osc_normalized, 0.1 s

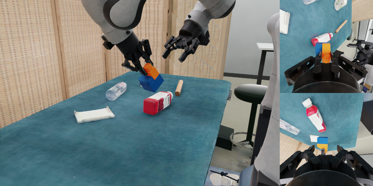R 404 -8 227, 29 62 -73, -91 42 -1, 85. L 468 89 201, -30 -57 -77, -28 -72 64, 30. Camera 88 838 372, 45 -84 -31, -88 -48 0

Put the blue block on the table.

[0.007, 0.013, -0.013, 0.015, -0.002, -0.007, -1.00, -0.009, 0.006, -0.001, -0.015, 0.006, -0.005, 0.99]
